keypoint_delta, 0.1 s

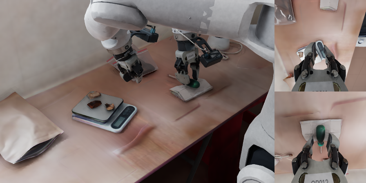R 179 697 1096, 15 97 -22, -81 -1 -58, 45. L -3 612 973, 31 91 29, 67 0 -74, 23. Camera 732, 0 56 83, 100 0 0

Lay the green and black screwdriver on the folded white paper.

R500481500503500503496500497 L500500500503500497497500503
